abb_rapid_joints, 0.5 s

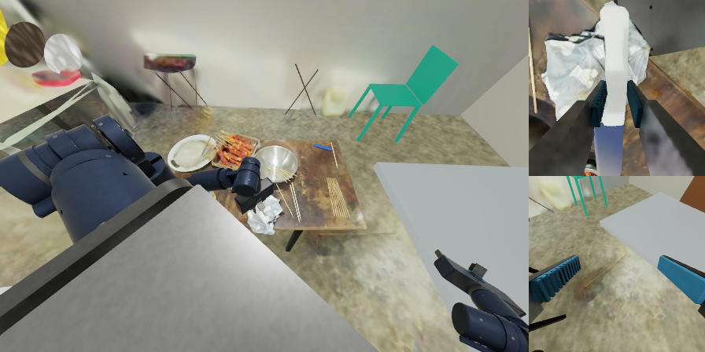R joints 112 -91 72 77 -10 -51 -158, 647 -398 136, 76 2 -65, 2 -100 -1, 92. L joints -89 -80 141 -120 -9 109 45, 347 285 80, -2 -7 -100, -98 19 1, 23. Torso joints 529. Base. Head 41 55. Camera 133 54 809, 42 37 -83, 66 -75 0
T_ROB_R: MoveAbsJ [112.2,-90.9,72.2,77.0,-10.0,-51.3,-158.5], vmax, fine, tool0;
T_ROB_R: g_MoveTo 91.7;
T_ROB_L: MoveAbsJ [-89.3,-80.1,141.5,-119.5,-9.4,108.7,45.5], vmax, fine, tool0;
T_ROB_L: g_MoveTo 23.0;
Set_torso [529.0];
Set_base [0.0,0.0,0.0];
Set_head [41.1,55.5];

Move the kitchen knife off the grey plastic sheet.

T_ROB_L: MoveAbsJ [-74.8,-57.2,125.1,-128.8,-25.5,92.9,71.4], vmax, fine, tool0;
T_ROB_L: g_MoveTo 8.6;
Set_base [0.0,0.0,0.1];
